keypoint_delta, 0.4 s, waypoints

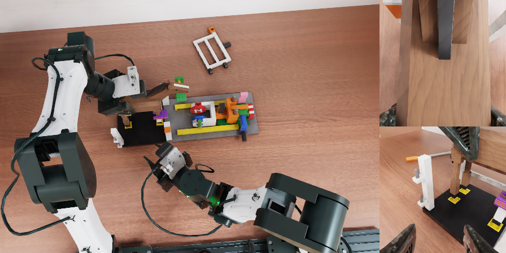R -84 797 204, -73 26 64, 66 1 75, 40. L -149 776 343, 50 86 5, 11 -1 -99, 52. Camera 910, 1 94 33, 100 -1 0

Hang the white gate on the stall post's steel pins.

R500500500497500497503500503 L500503502498501514502500486
